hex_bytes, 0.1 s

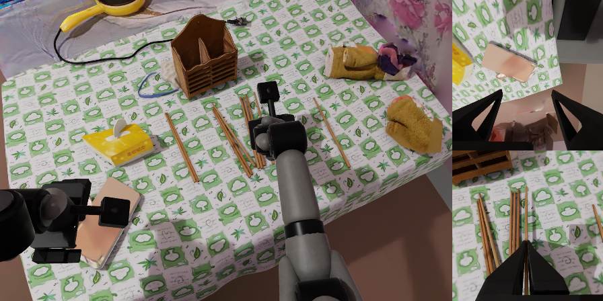R 92 777 477, -10 81 58, 99 0 17, 4. L -263 645 189, -2 100 0, 3 1 -100, 89. Camera 809, 0 88 47, 100 0 0

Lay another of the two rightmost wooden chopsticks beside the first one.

7F980380D800800800FFF800800800800800800038
